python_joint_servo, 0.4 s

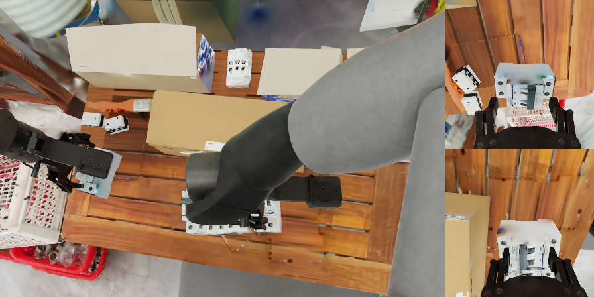R joints 85 9 -132 -101 -99 -50 6, 261 -38 78, 1 0 -100, -100 -8 -1, 52. L joints -44 65 78 -103 13 25 -62, 317 306 88, 1 0 -100, -97 22 -1, 72. Camera 157 -198 866, 23 28 -93, 7 -96 -27
right.servo_j([1.485, 0.165, -2.297, -1.769, -1.728, -0.871, 0.103])
right.gripper.move(0.052)
left.servo_j([-0.771, 1.142, 1.368, -1.792, 0.218, 0.444, -1.086])
left.gripper.move(0.072)

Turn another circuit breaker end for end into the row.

right.servo_j([1.459, 0.150, -2.272, -1.746, -1.723, -0.890, 0.111])
right.gripper.move(0.011)
left.servo_j([-0.796, 1.117, 1.436, -1.763, 0.200, 0.451, -1.039])
